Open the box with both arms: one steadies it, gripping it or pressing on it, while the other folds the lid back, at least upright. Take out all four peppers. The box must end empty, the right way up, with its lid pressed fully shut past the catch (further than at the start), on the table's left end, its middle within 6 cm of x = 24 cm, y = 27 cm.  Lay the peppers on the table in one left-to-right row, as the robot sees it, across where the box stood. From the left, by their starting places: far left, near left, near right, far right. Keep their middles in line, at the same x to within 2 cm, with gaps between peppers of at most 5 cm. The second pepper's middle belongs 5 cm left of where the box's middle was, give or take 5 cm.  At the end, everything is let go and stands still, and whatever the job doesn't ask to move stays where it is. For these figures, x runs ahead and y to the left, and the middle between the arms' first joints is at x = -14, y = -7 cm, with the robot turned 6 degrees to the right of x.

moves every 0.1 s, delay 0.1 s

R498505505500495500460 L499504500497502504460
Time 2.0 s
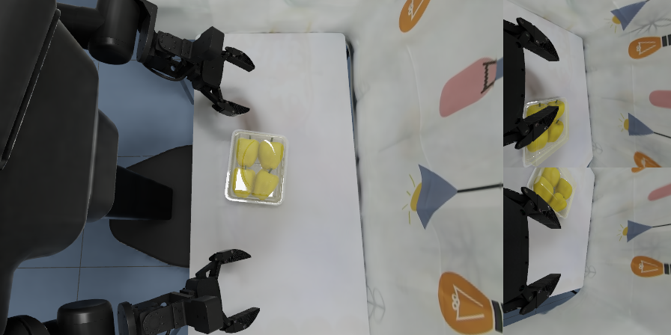C579 R503676219579560515518501402106e376601194 L500676332580560492489501401105e372604342

R495509510499489501460 L499508499494503507460
R491518519498479502460e517499460 L502511500489506513460e521515532
R488523527498471501460e526501451 L501516499484509518460e534523541
R486528530497468502460 L504515503484511519460
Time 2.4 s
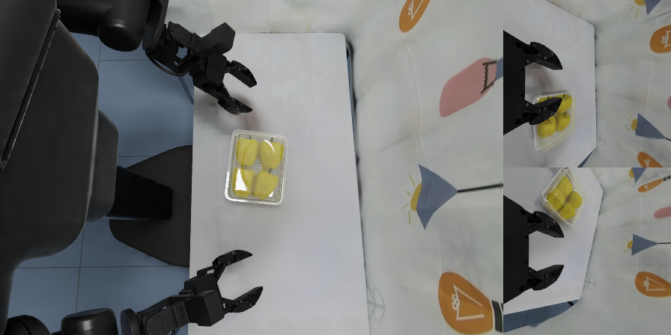C579 R500680225573561531539500408066e381601185 L498682330567570477484484403067e378608349

R485529530497468502460 L503519505484509520462
R487528530498467502460 L504520506484509520474
R486529529497467502466 L504520505483509521487
R489528529497468501478 L503521504483509521500
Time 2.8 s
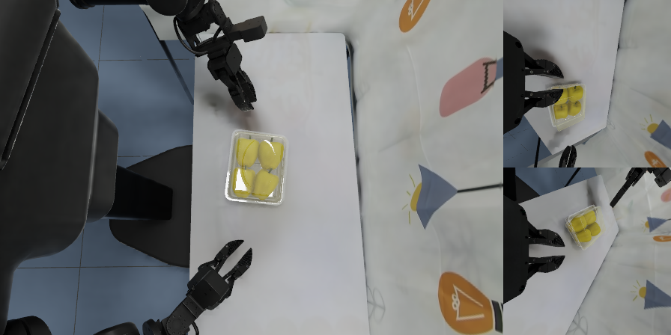C579 R494692237549565558577500436015e396605170 L496690329539577449479454414026e397618363

R489527531498468502493 L503522502482509521500
R493526528499481501500 L500523501482509522500
R498524526499493499500 L499523502483510523500e578489529
R495520524 L499519501487508519500e567489518
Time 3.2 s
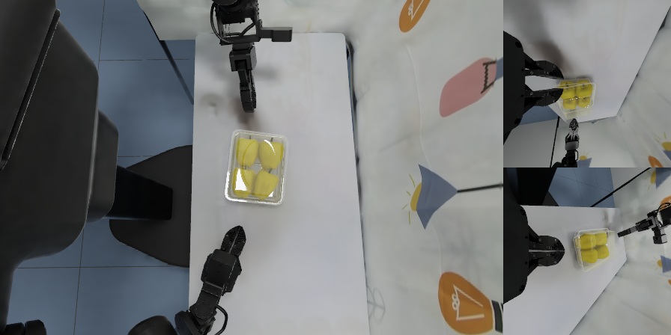C579 R489703248526568569594499465000e411612167 L496698329508566426487427433024e423620376

R498514519 L500516504492506514500
R500507510 L500509501496503507500
R500501505 L502504502
hold
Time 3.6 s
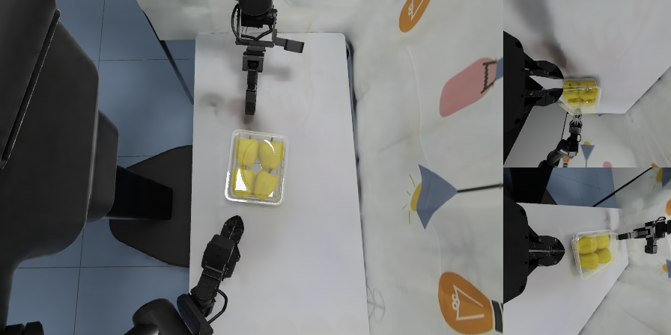C579 R488708253525568569594500466000e412616171 L495703329493558419495418443024e441617379

hold
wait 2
R497500507
R495500512501501500500
R492501519
